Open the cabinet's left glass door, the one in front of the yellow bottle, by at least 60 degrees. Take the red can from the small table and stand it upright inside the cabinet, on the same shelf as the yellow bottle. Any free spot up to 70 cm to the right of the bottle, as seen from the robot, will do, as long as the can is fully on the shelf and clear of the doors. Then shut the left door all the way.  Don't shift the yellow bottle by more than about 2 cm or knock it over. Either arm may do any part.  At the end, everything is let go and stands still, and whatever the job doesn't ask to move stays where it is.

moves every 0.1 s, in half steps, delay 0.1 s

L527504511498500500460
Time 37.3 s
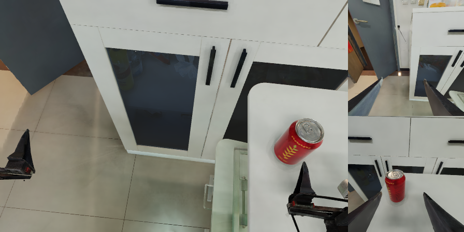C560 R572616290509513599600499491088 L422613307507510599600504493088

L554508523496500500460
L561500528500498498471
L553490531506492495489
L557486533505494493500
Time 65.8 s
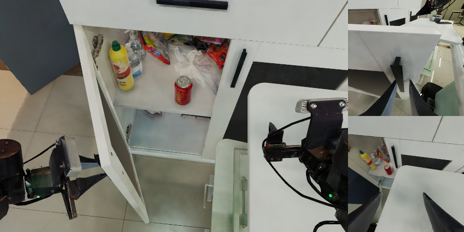C560 R561620313495552585600500506086 L468638296585540535538500408022

L567472532505482487500
L580468537505478487500
L559460531507484485500
L557462533507484485505
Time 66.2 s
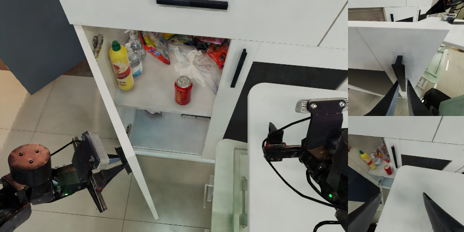C560 R561620313495552585600500506086 L478639300579541546550502413016

L568468538503480488505
L577468545505476485500
L557466533504484484500
L556464535504484484506
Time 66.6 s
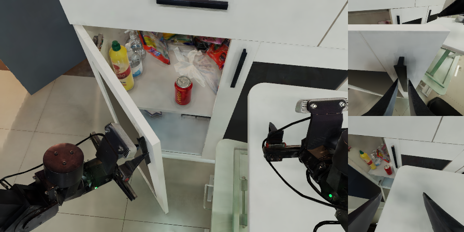C560 R561620313495552585600500506086 L488639307572541557561504421020

L564468544503482486506
L571470551503478486500
L551472533500484484500
L550472535502484484508
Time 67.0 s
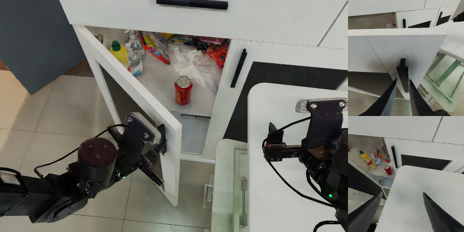C560 R561620313495552585600500506086 L497638314564539566570506429025

L559474547501482486508
L566474556501478486500
L552472537501486486500
L548474538502486484508
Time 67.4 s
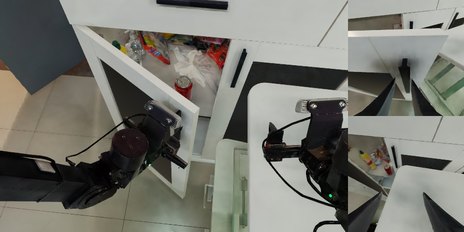C560 R561620313495552585600500506086 L505638323554538575579507440032

L553476549503482486508
L560476559501480486500
L546474542500486484500
L542474544500486484508
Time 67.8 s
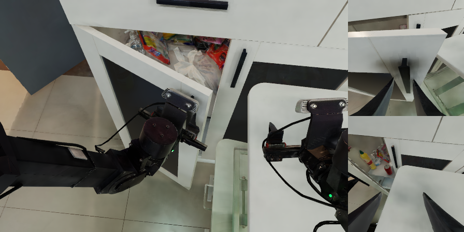C560 R561620313495552585600500506086 L512638333543537582587508451039

L547476554503482486508
L552476563503480486505
L538478545500488484500
L535476547500486484506
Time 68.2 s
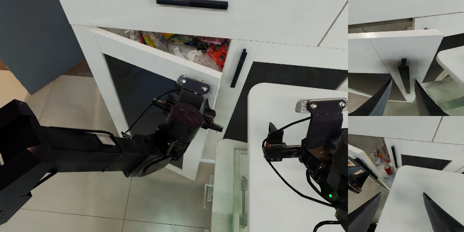C560 R561620313495552585600500506086 L518638343532536587592508462046

L538476561502482484506
L539476571503478486500
L529478549503486486500
L522478544503488486500
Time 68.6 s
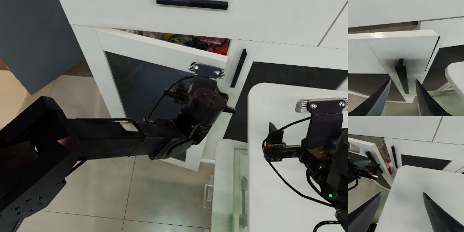C560 R561620313495552585600500506086 L523637353521536591596509474052

L524478546503488486500
L526478544503490486500
L522478536503492486500
L519478526502494484500
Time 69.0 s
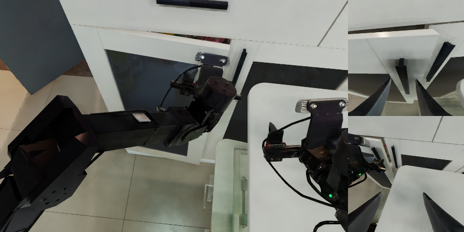C560 R561620313495552585600500506086 L525638361513535593598509483052

L516476525504496484500
L518476522504496484500
L518476520504496484500
L516476521503498486500
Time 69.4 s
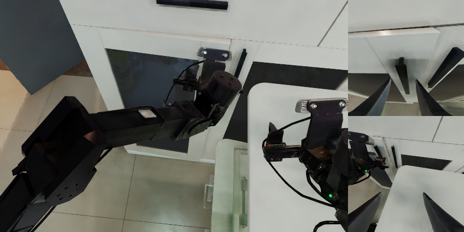C560 R561620313495552585600500506086 L526638365509535593599509487052

L516476521503498486500
L516476521505498485500
L516476517504498484500
L515476511504500484500
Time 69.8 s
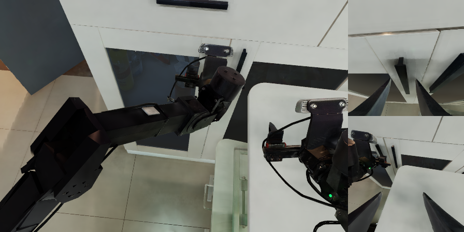C560 R561620313495552585600500506086 L526638367506535594599510490052

L515474507504502484500
L515474507504502484500
L515474507504502484500
L515474507504502484500
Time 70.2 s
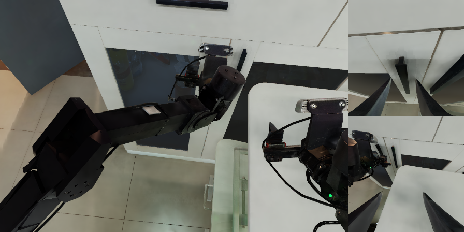C560 R561620313495552585600500506086 L526638368505535594599509491052

L515478505503502488500
L511482505503502490500
L506486503503502492500
L500490504
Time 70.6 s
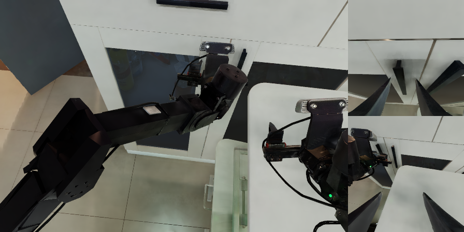C560 R561620313495552585600500506086 L528636368508534594599505490052

L500492504
L498492504
L498492504
L496482478502500498519
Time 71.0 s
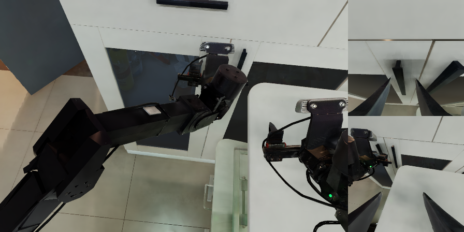C560 R561620313495552585600500506086 L529636368508533594599504490052

L492474459502500498519
L493474448500498500510
L502486460
L503496464
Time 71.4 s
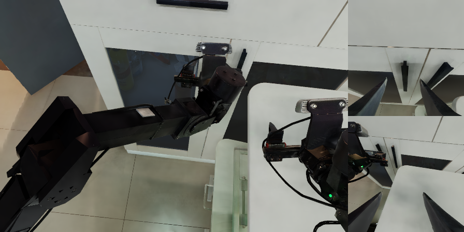C560 R561620313495552585600500506086 L527631363509532594600501491069

L497500466499500506500
L493496469
L497492470
L499494472
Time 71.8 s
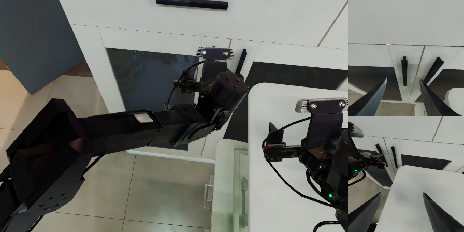C560 R561620313495552585600500506086 L526630359509532594600501490069

L498498476
L498500476
L498500476
L498498476
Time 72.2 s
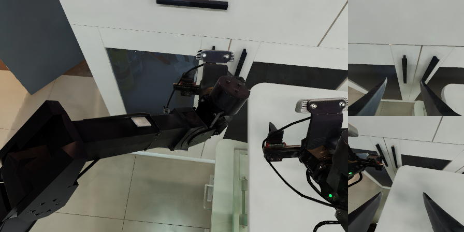C560 R561620313495552585600500506086 L526629356509532594600501490069

L498500482
L499504488
L499506490
L499506490
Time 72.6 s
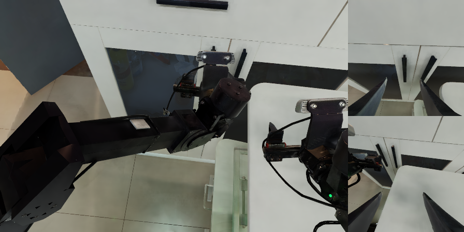C560 R561620313495552585600500506086 L526628354509532594600501490069

L499506490
L499506492
L499506492
L500504496
hold
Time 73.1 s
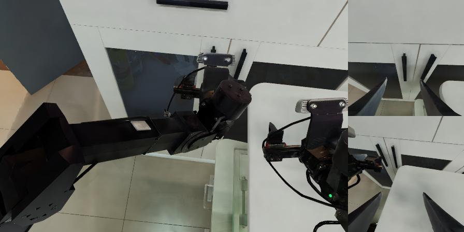C560 R561620313495552585600500506086 L526628353508532594600502490069

hold
hold
hold
hold
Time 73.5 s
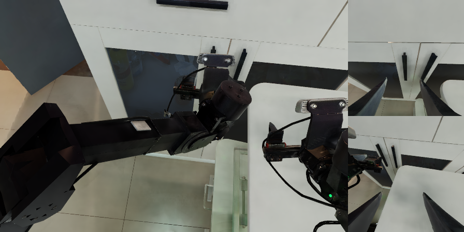C560 R561620313495552585600500506086 L526629353508532594600503491069

hold
hold
hold
hold
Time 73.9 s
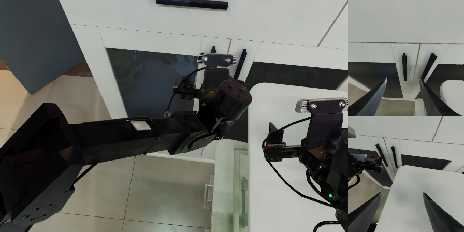C560 R561620313495552585600500506086 L526629353508532594600503491069

hold
hold
hold
hold
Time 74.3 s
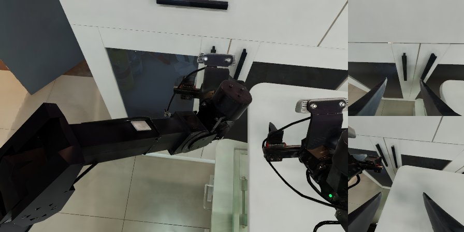C560 R561620313495552585600500506086 L526628353508532594600503491069

hold
hold
hold
hold
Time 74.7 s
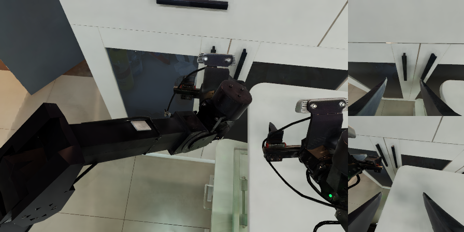C560 R561620313495552585600500506086 L526628353508532594600503491069

done
